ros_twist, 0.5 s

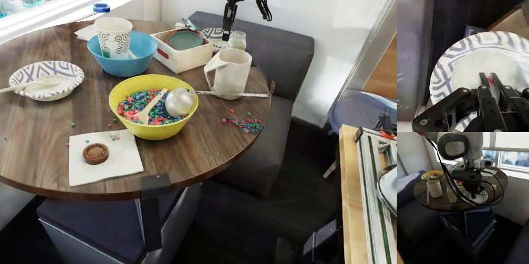R 560 -310 42, -1 1 -100, -17 98 1, 7. Camera 362 524 382, 21 -71 -67, -92 -37 10

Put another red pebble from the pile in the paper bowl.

twist: {linear: {x: -0.001, y: 0.000, z: 0.000}, angular: {x: 0.00, y: 0.00, z: 0.00}}
gripper: {position: 0.000}
